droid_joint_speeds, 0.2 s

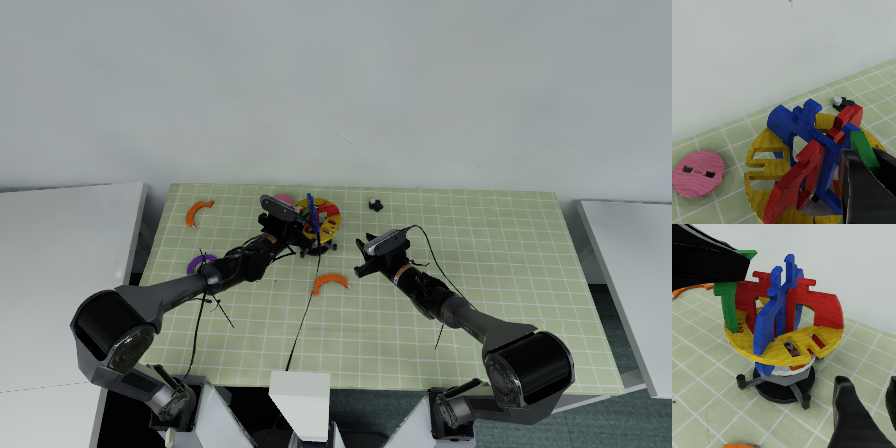R joints 24 82 -29 -22 -31 15, 339 -103 174, 77 54 -34, 58 -82 0, 22. L joints -37 90 -49 -29 -16 25, 386 47 196, 81 -43 -40, -47 -88 0, 7. Camera -128 -32 944, 55 0 -83, 3 -100 2

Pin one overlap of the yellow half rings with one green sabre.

[0.00, 0.00, 0.00, 0.00, 0.00, 0.00, 0.78, 0.00, 0.01, 0.00, 0.01, 0.00, -0.01, 1.00]
